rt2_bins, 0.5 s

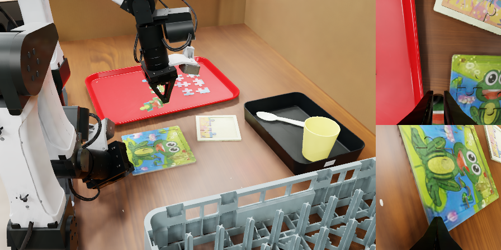R 155 0 18, 64 45 -62, 76 -30 57, 0. L 275 165 82, 15 -4 -99, 6 -100 5, 12. Camera 101 -631 570, 23 78 -58, 96 -28 0

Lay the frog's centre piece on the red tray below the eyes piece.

0 128 128 128 128 128 128 255 129 172 128 133 127 128 237
